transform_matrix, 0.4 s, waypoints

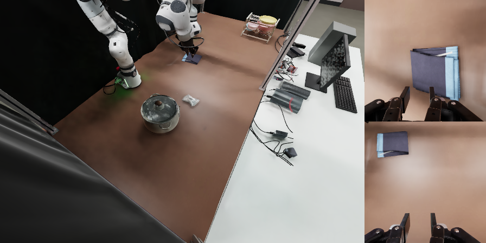R 440 -315 305, 0 42 -91, 100 2 1, 35. L 193 47 160, 56 7 -83, -83 -5 -56, 35. Camera 872 -1143 881, -28 47 -83, 86 52 0
right matrix: -0.021 1.000 -0.002 0.440 0.907 0.020 0.420 -0.315 0.420 0.007 -0.907 0.305; gripper: 0.035
left matrix: 0.077 -0.826 0.558 0.193 -0.997 -0.048 0.067 0.047 -0.029 -0.561 -0.827 0.160; gripper: 0.035

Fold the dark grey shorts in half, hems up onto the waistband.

right matrix: -0.021 1.000 -0.004 0.440 0.908 0.021 0.419 -0.316 0.419 0.006 -0.908 0.304; gripper: 0.034
left matrix: 0.057 -0.908 0.415 0.210 -0.998 -0.050 0.026 0.057 -0.003 -0.416 -0.909 0.204; gripper: 0.034
